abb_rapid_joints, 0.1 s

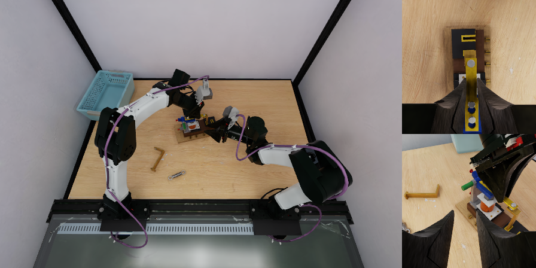R joints 26 89 28 59 -41 1, 298 -34 180, 39 92 -1, 92 -39 -2, 30. L joints -28 118 97 -36 35 37, 399 5 132, 14 -70 -70, -97 -24 5, 13. Camera -119 -3 849, 50 0 -86, 0 -100 0
T_ROB_R: MoveAbsJ [26.4,88.7,28.3,58.6,-41.2,0.5], vmax, fine, tool0;
T_ROB_R: g_MoveTo 29.6;
T_ROB_L: MoveAbsJ [-28.0,118.2,96.6,-35.7,34.6,36.7], vmax, fine, tool0;
T_ROB_L: g_MoveTo 13.2;

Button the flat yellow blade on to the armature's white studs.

T_ROB_R: g_MoveTo 30.2;
T_ROB_L: g_MoveTo 28.4;
